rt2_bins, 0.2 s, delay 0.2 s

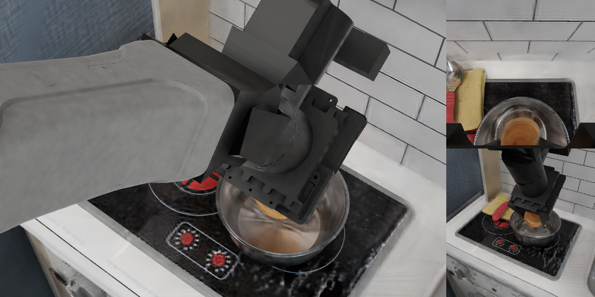R 401 -11 50, 55 -1 -83, 0 -100 1, 43. Camera 102 -170 596, 46 34 -82, 60 -80 0

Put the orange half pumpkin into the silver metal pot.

0 129 128 124 128 128 128 126
